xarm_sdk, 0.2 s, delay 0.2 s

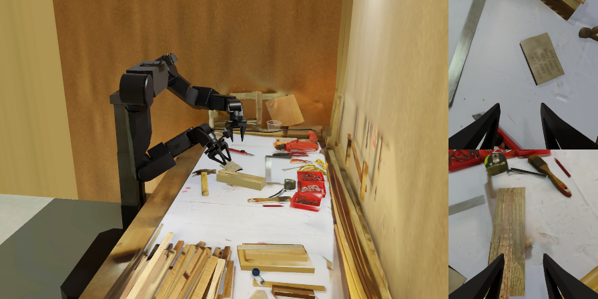R 346 -66 108, 66 -24 -71, -35 -94 -1, 45. L 369 212 115, 14 -45 -88, -95 -31 1, 46. Camera 539 -1823 807, -11 93 -34, 99 12 0
right.set_servo_cartesian([345.9, -65.7, 108.3, -179.2, -44.8, -20.9])
right.set_gripper_position(383)
left.set_servo_cartesian([369.3, 212.1, 114.8, 179.5, -27.9, -71.6])
left.set_gripper_position(390)

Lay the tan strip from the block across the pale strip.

right.set_servo_cartesian([337.4, -40.0, 98.0, -179.9, -43.6, -20.0])
right.set_gripper_position(389)
left.set_servo_cartesian([369.2, 212.1, 114.5, 179.6, -27.9, -71.7])
left.set_gripper_position(392)
